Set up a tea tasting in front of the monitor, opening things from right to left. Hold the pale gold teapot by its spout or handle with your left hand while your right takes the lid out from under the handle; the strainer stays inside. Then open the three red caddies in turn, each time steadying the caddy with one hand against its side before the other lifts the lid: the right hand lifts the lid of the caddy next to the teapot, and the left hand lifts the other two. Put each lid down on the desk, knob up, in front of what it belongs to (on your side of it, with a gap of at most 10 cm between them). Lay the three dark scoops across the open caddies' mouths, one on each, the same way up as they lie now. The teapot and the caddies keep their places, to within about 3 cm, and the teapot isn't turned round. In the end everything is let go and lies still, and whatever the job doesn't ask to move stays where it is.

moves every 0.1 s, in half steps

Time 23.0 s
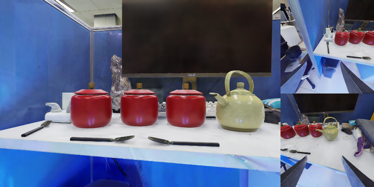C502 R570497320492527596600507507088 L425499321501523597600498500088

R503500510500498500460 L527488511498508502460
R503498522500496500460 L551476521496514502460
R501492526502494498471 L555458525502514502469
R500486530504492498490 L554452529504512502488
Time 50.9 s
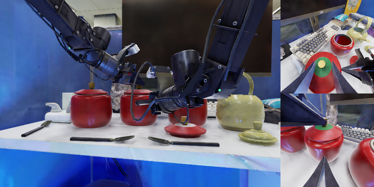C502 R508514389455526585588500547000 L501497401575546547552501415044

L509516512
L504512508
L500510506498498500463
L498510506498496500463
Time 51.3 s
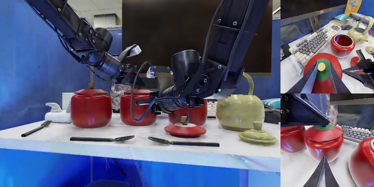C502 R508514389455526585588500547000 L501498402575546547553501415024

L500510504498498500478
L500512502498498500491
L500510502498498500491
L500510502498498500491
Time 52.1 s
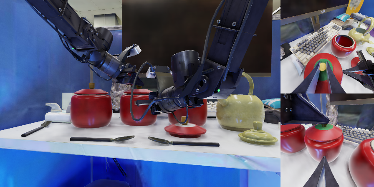C502 R507514389455526585588500547000 L501497403574547548554500416018

L500468500
L502464500
L504462498504504496490
L504460498504504496490
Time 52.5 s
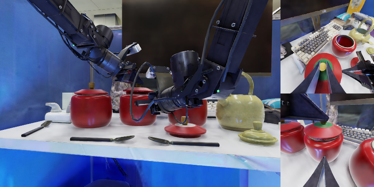C502 R507514389455526585588500547000 L501496403573549548555499416018

L504458498504504496490
R500502502 L506458498506504496490
L506464500506504496490
L504468500506504494490
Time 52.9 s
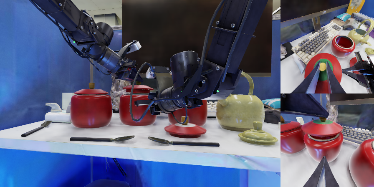C502 R507514390455526585588500547000 L501494403573550547555499416018

L506468500508504494490
L504470500508504496490
L504470500508504496490
L504474500506502496490
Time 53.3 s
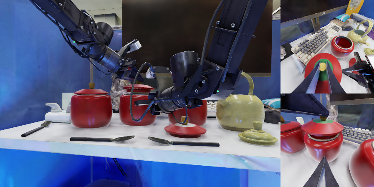C502 R507514390454526585588500547000 L501493403574549547554498416018

L502476502506500496490
L500480502
L500490500
hold
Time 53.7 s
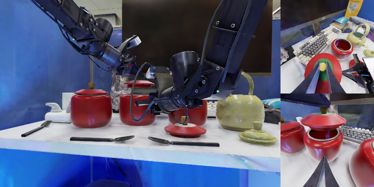C502 R507515390455526585588500547000 L501490403575546548554500416018

L500504498
hold
hold
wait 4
L492502472500498500490
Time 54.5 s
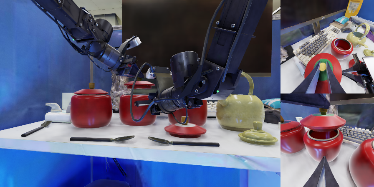C502 R507515390455526585588501547000 L501491402575547548554499416018

L487504443500494500490
L489498449
R507494486 L491494452504494500490
R514488471 L485504445502490500490
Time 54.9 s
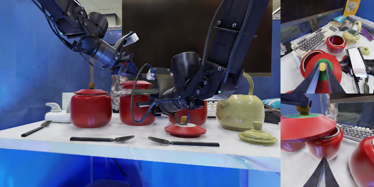C502 R508516388455528585588501547000 L499491390573547550557499417018

R516478467 L483510439500490500490
R518466467506500502500 L485512439502490500490
R520468461 L483514439502490500490
R520470461 L485516445502490500490
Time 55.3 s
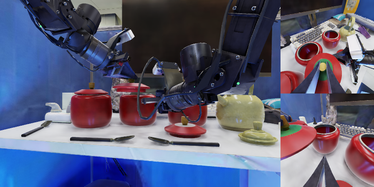C502 R512512380455527585588501547000 L496494376570547553561499420018

R513476477 L488536459502490500490
R504484494 L488556471502490500490
R502492500 L489562477500490500490
R502494500 L493564490500490500490
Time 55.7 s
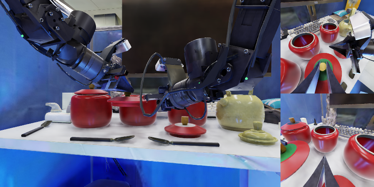C502 R513510379455527585588501547000 L494503368568547556564499423018

R500494500 L498568504504492500490
R500494498 L498572508502492500490
R500494498 L496572504498494502490
R500494500 L498562504
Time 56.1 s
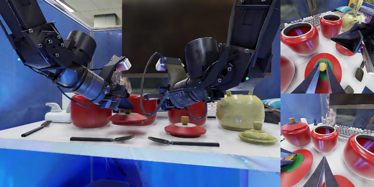C502 R513510379455526585588501547000 L494514368566546559567500425018

L498546504
L496532502
L498518504500498502514
L496514504500498502511
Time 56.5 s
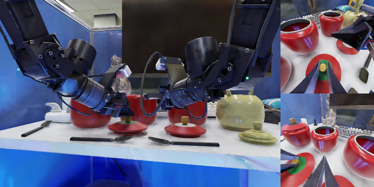C502 R513510379455526585588500547000 L494517369566545560567500426024

L496516502498498502507
L494524498496498504500
L494526496494498504500
L494528496494498504500
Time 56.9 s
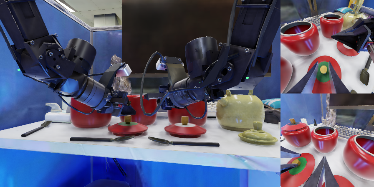C502 R513510379455526585588500547000 L494517369567544560567501426028

R474498499496494498500 L488494493494496504516
R450494499492490494500 L479458491496496504516
R442496497490486493500 L480438495498496500508
R442500495487486491500 L466444498498494500500
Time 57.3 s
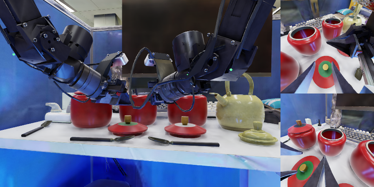C502 R505507379451529582585499552000 L491509368565545561568501427044

R442502497485486491500 L452454497496494502500
R436502494485484491500 L444452497496494502500
R456508492488488493500 L462472496
R456516496487488491500 L460478498
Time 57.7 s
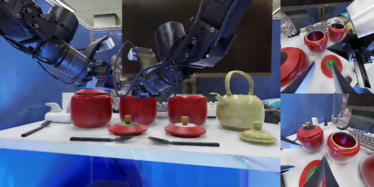C502 R494505379446536576581499558000 L483501369562546563571500430044

R448518501485486491500 L448476503498500502500
R434514500483482491500 L435462512500496500500
R454516495488486493500 L458472508
R464526502487488491500 L463482518500500500500
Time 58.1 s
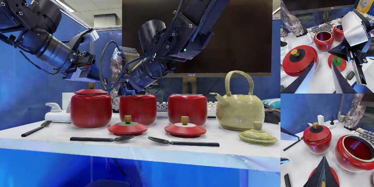C502 R484505381441542569576499565000 L473495371561546565573500432044

R463530512487488491500 L454488531498498502500
R459530514487486491500 L442488541
R468526506490488493500 L461498526
R480524501492492496500 L475504521498502500500
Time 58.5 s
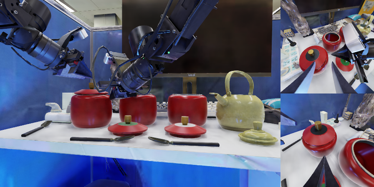C502 R478508384439548563572500570000 L464493378558546567575500434044

R488520503494496498500 L477504523498500500500
R488518503 L475502523
R490516501 L479502519
R492516500 L487502515
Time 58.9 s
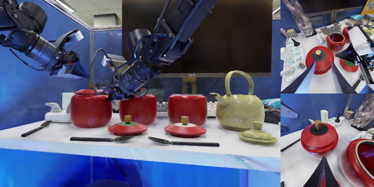C502 R477509385439549562571500570000 L459493382558546568576500435044

R494514500 L489504513
R494512498 L491502511498500500500
R494512498 L490502509
R494514498 L491502511
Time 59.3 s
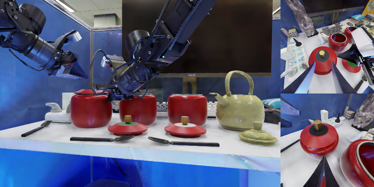C502 R476510386439548562571500570000 L457492385557546568576500435044

R494516498 L489504511
R494512498 L494504506
R496510498
R498510496
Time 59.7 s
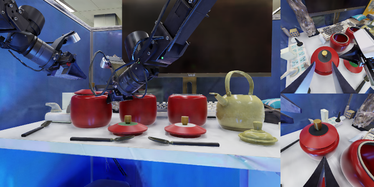C502 R476510386439549562571500570000 L456493386557546568577500436044

R496510496
R496510496
R498508498
R498506496
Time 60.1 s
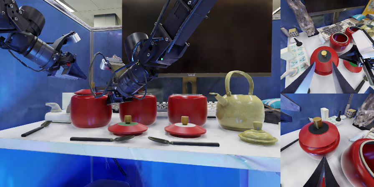C502 R475511386439550562571500570000 L456493386558547567576500435044

hold
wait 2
R498500500 L513512517
R496502502 L526524537502498500500
R494502502 L530526540
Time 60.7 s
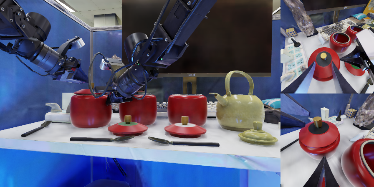C502 R475512386439550561571500571000 L459497389558547566575500434044

R494504502 L526518537
R496502500 L518508529
L513506521
L507502514
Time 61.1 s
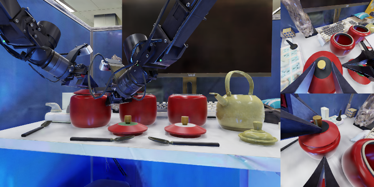C502 R475512386439550561571501571000 L463499394558547567576500435044

L503498510
L500496506502498500464
L500496504502498500464
L500498502500498500479
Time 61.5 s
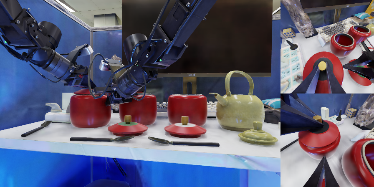C502 R475512386439550561571501571000 L463499395558547567576500435018

L500498502500498500491
L500498502500498500491
L500498502500498500491
R498500502 L500488502
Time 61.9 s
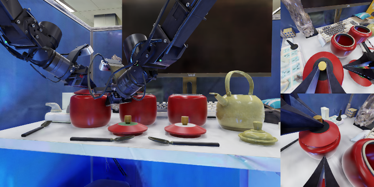C502 R475512386439550561571501571000 L463499395557547568576500436018

R496500502 L500478502
R496500502 L500470502
L500464500
R500500504 L502458500506502498490
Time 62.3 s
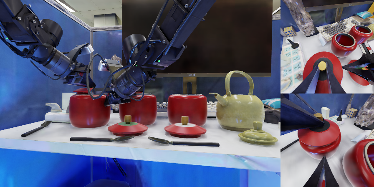C502 R474512386438550561571501571000 L462498395555549567577500437018

L504458500506504498490
L504462500506504496490
L504462500506504496490
R502502502 L502462500506502498490
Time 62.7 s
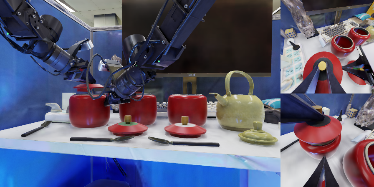C502 R474512386438550561571501571000 L462495395556549567577499436018

L502464502506502498490
L502470502
L502476500
L502478500
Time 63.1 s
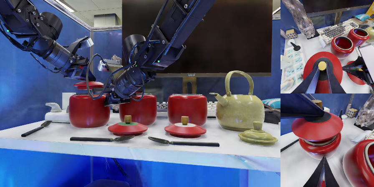C502 R474512386438550561571501571000 L462493395556548567577499436018

L502478500
L502482500
L502488502
L500492502
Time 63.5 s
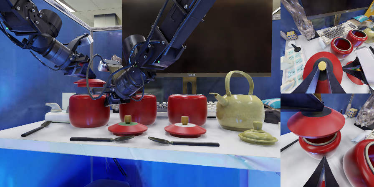C502 R474513386438550561571501571000 L463491395557547567577500436018

L500494502
L500496502
hold
hold
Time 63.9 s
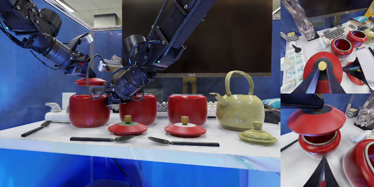C502 R474513386438550561571501571000 L463491395557546568576500436018

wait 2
L490504470500494500490
L481506443500490500490
L479508443498488500490
R509494487500496498500 L477510445500484502490
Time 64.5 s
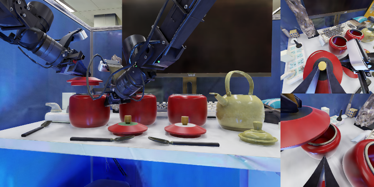C502 R474513386438550561571501571000 L460491385554546571579500439018

R519486475500492496500 L475514437498482502490
R522478471500488496500 L474514431498482500490
R513476481502490498500 L482510459500488500490
R511490473500486496525 L480512461500488502490
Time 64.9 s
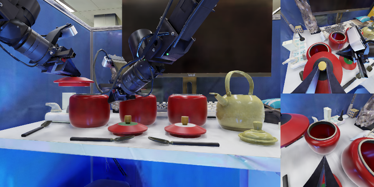C502 R477510382436551557567500574004 L456491374548546575584500446018

R512502459496482492525 L475516445498486502490
R511500453495478490516 L472518431498484502490
R506494470500486494500 L482514459498488502490
R506500468500484494500 L487540489498486500490
